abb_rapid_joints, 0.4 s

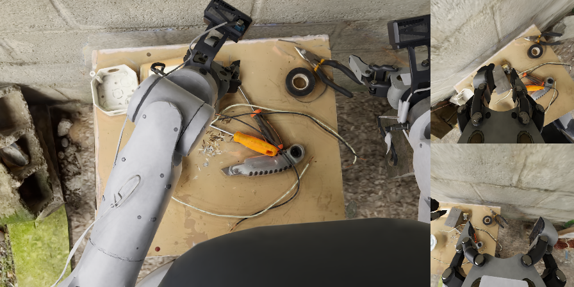R joints -89 -79 93 -127 -76 -3 63, 457 -243 252, 81 12 -57, 14 -99 -1, 121. L joints 70 -95 -66 -95 88 -10 -65, 481 10 160, 55 -33 -77, -56 -83 -5, 31. Camera 192 38 1065, 16 -1 -99, -4 -100 0
T_ROB_R: MoveAbsJ [-89.3,-79.2,93.1,-126.8,-76.3,-2.6,63.3], vmax, fine, tool0;
T_ROB_R: g_MoveTo 120.6;
T_ROB_L: MoveAbsJ [69.9,-94.6,-65.6,-94.5,88.3,-9.9,-65.4], vmax, fine, tool0;
T_ROB_L: g_MoveTo 30.7;

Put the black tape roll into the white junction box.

T_ROB_L: MoveAbsJ [62.3,-99.7,-62.0,-79.4,88.4,-12.0,-62.9], vmax, fine, tool0;
T_ROB_L: g_MoveTo 30.0;
